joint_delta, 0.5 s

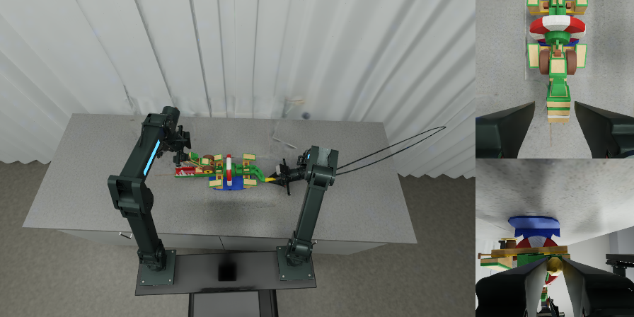R joints -17 137 78 -59 -61 -126, 338 -203 88, 0 91 -43, -100 0 0, 18. L joints -10 110 103 -74 15 -100, 388 141 277, 6 -27 -96, -100 1 -6, 51. Camera -93 -45 1137, 46 -1 -89, -3 -100 -1

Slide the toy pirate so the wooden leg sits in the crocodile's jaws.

R500500500500500500484 L472721832388160595501
